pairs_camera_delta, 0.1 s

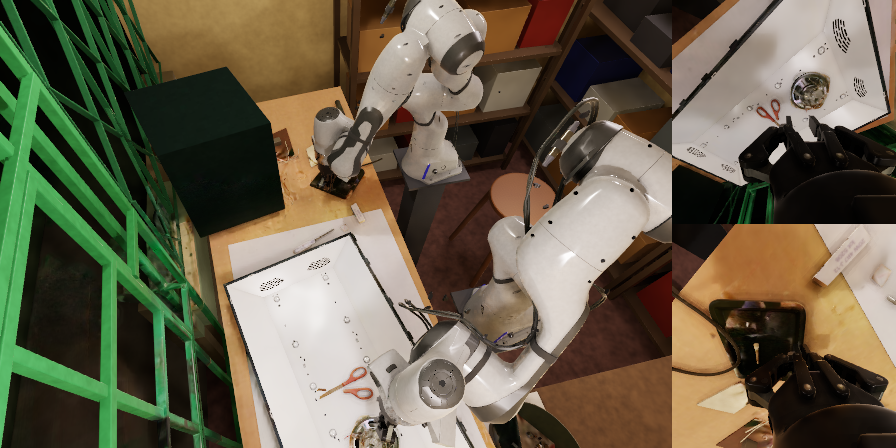R -26 -129 1433, -1 55 83, -45 74 -49, 11. L 99 408 873, -17 51 84, -21 82 -54, 38. Camera 1147, 0 -55 -84

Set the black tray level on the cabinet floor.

R: position x=+3 y=+0 z=+0 rotation rx=+0.5 ry=+0.4 rz=-0.2 grip=-11 | L: position x=+0 y=-1 z=+0 rotation rx=-0.1 ry=+0.0 rz=+0.1 grip=-1
